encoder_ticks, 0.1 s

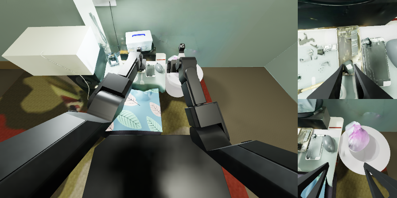R joints -26 0 13 -85 0 -13 69, 676 -139 103, 67 0 -74, 0 -100 1, 87. L joints 46 3 -21 43 13 11 -60, 758 96 25, 46 -4 -89, -9 -100 0, 28. Torso joints 320. Base. Camera 218 26 514, 50 1 -87, 0 -100 -1
1748,2044,2198,1078,2043,1900,2836,87,2572,2082,1811,2540,2195,2176,1361,28,320,0,0,2048

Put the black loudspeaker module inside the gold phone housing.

1748,2044,2198,1078,2043,1900,2836,87,2572,2082,1811,2536,2195,2176,1363,14,320,0,0,2048
